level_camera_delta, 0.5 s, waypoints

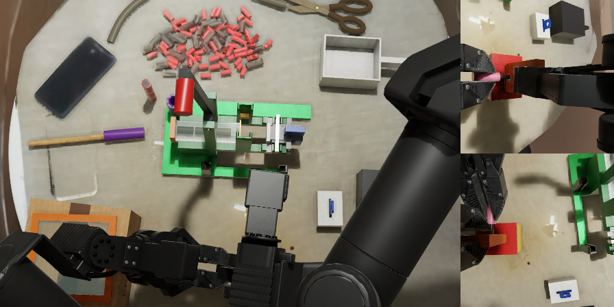R 37 877 8, 0 100 5, 99 0 -14, 14. L -9 920 16, 71 70 -10, -14 1 -99, 13. Camera 1005, 0 98 21, 100 0 0

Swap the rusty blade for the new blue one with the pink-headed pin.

R500499499501500500486 L489500501500498499487
